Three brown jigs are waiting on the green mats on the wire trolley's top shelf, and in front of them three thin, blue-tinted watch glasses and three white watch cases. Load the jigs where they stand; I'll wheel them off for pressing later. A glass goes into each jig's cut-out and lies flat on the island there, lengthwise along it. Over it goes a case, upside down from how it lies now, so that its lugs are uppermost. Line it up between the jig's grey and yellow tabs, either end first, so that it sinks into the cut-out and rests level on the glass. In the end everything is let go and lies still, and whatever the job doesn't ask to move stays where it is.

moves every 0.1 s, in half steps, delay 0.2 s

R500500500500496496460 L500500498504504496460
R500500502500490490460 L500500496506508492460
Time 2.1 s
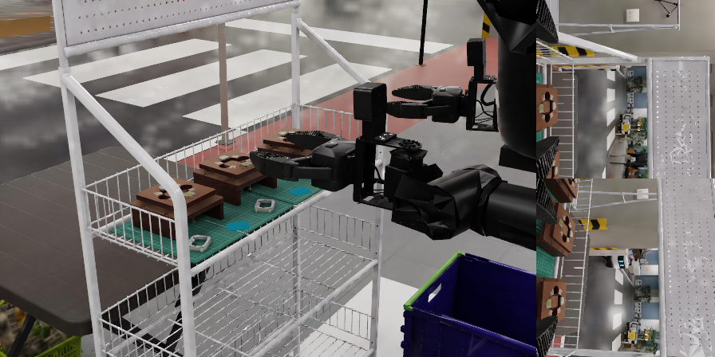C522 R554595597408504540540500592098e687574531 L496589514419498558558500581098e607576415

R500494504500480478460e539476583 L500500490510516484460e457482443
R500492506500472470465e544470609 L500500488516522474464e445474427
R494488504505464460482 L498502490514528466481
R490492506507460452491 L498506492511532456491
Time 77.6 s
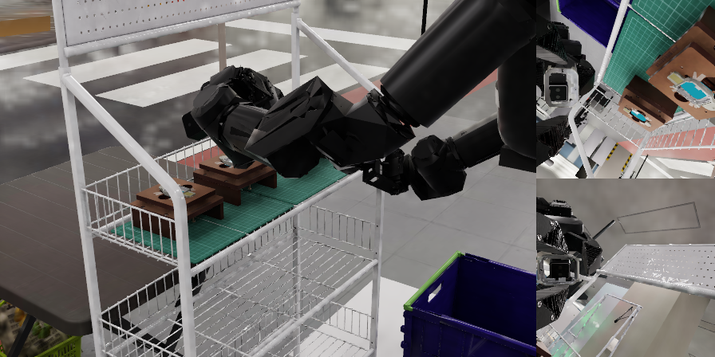C522 R512602579415451479448567552037e635583571 L514604580544549575471428563061e524568461

R515514550523506452490 L482494466e510514484
R511520562527506442490 L503496460e524530468
R509520582531508438490 L523498460
R503520592531508440490 L527498458
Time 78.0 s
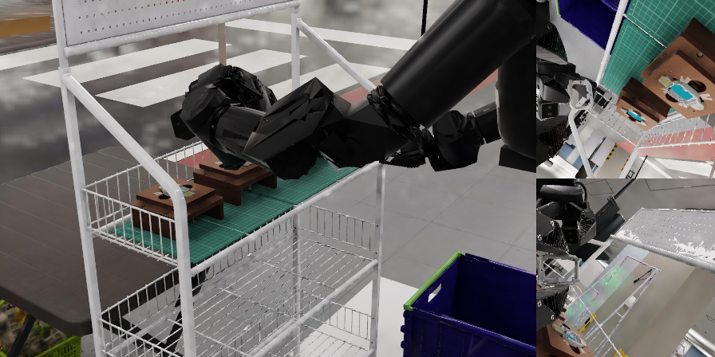C522 R514607590403483481475573564037e649577583 L510602575544549575472428563061e524568458

R495516602531506442490 L535498459
R492518608529508442490 L539500459e537530457
R490518608529510442490 L541500459e541532461
R488520604529508440490 L539498463
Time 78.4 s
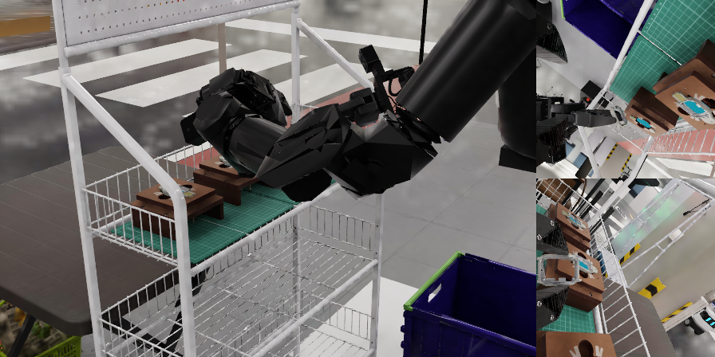C522 R515615610406533490513560579037e654562599 L515602566543549575471428563061e529573448

R487518596531508440490 L537500461
R483514584531510440490e368470510 L539502461
R485510554527508446490e370474494 L536500467e536518469
R484504532521508454490 L530500474e536518477
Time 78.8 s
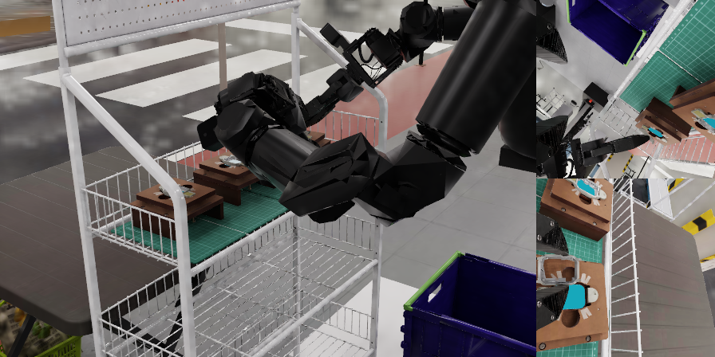C522 R516624633437577511543522588036e634552606 L524602557544549575471428563061e536578439

R490502516516504470490 L520500484
R494498506510502482490 L512502488
R502502506504502490490 L504502492
L500504496
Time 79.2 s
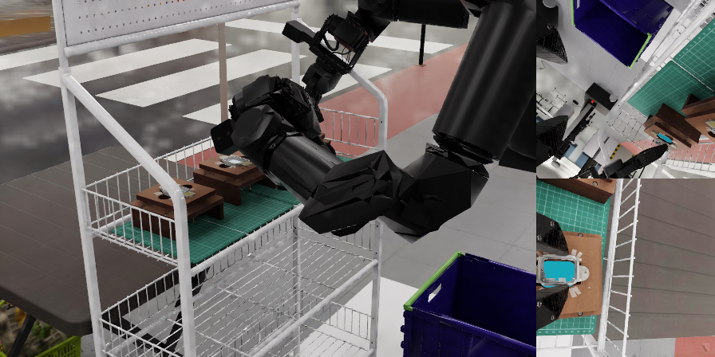C522 R514625637457588522549502587036e616548604 L529601554544548576471428563061e541580435

hold
hold
hold
hold
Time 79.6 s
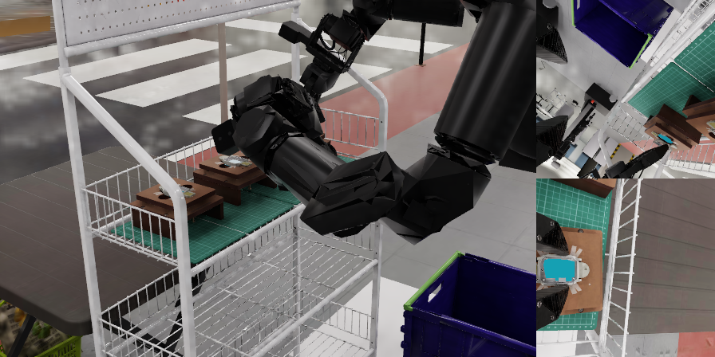C522 R514625638459588523549500587036e613547604 L529601553544549576471428563061e541580434

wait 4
R502504500
R502508500
R502510498
R504514498
R504514498
R502514498
R500512500
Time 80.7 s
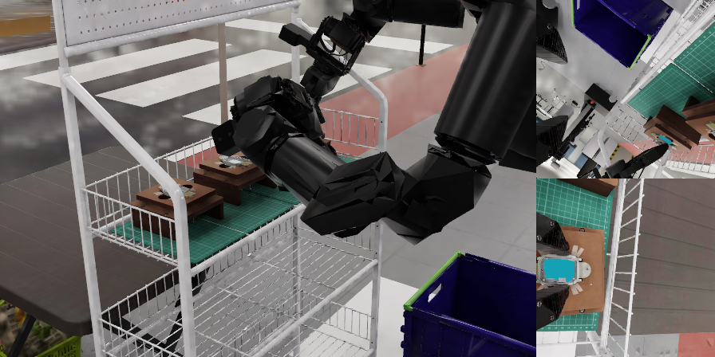C522 R514626637459588523549500587036e613548603 L529602553544549575471428563061e541580434

R502512500
R500508498
R500508498
R500506498
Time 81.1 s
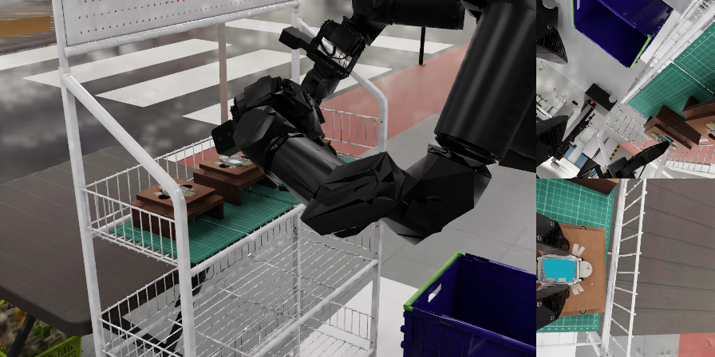C522 R514628638459588523549500587036e613548603 L529602553544549575471428563061e541580434

R502504498
hold
hold
hold
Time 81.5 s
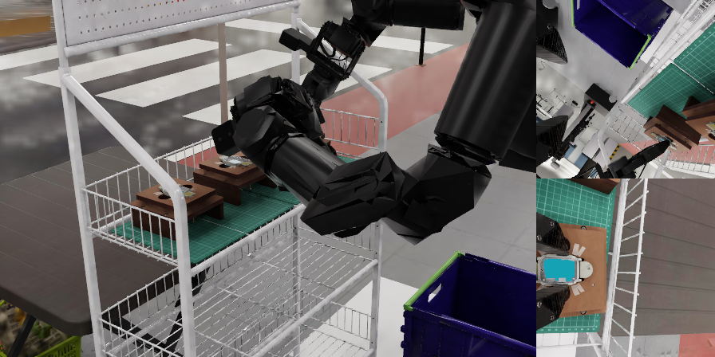C522 R514629637459588523549500587036e613548603 L529602553544549575471428563061e541580434

hold
R500502500500500500514
R500500500500500500511
R500500500500500500509
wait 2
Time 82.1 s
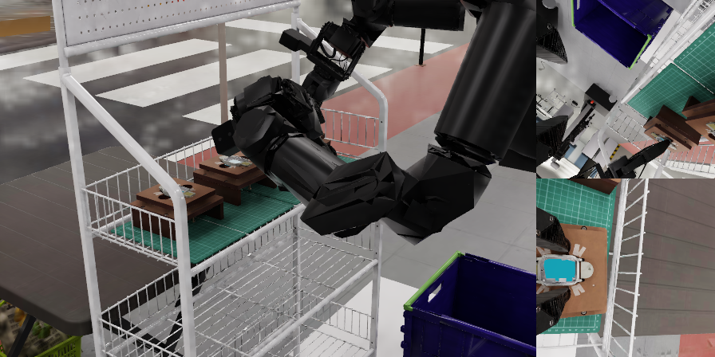C522 R514629637459588523549500587046e613549603 L529602553544549575471428563061e541580434

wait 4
R500484500
R500470500
R512458492
R526456482
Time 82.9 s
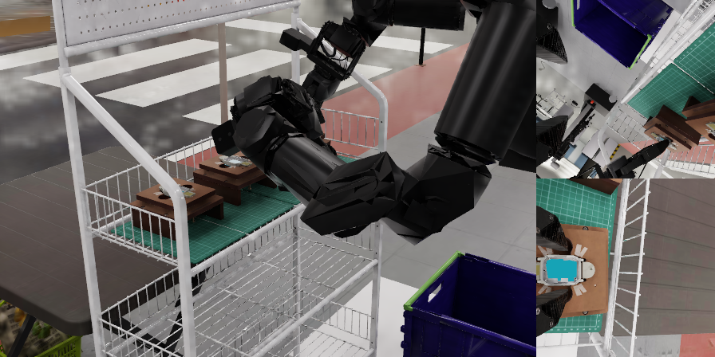C522 R515628637460589523549500587047e614549603 L529602553544549575471428563061e541580434

R542468469
R549474461
R540484471
R526490482
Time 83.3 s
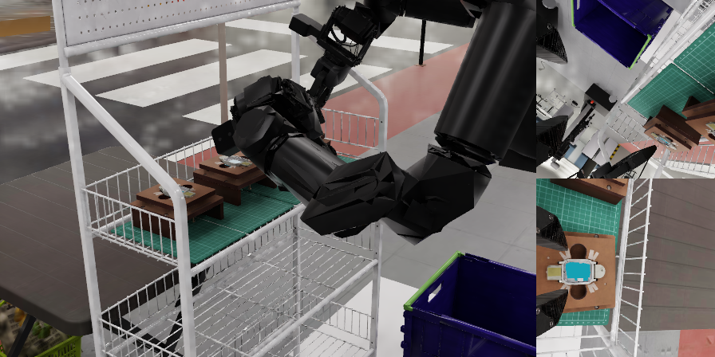C522 R521619633460588523550500587047e621549606 L529602553544549575471428563061e541580434

R512496490
hold
hold
hold
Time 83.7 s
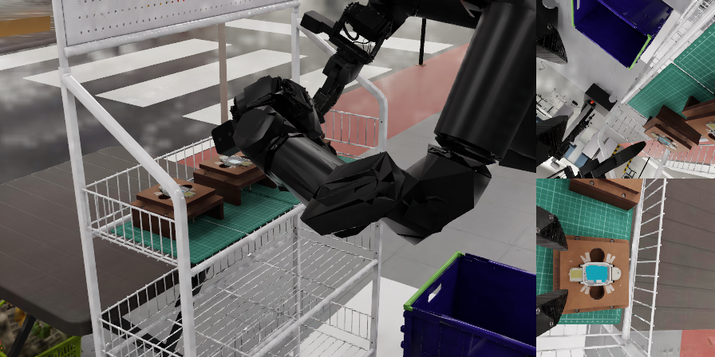C522 R525618629460589523549500587047e627551606 L529602553544549575471428563061e541580434

hold
hold
hold
hold
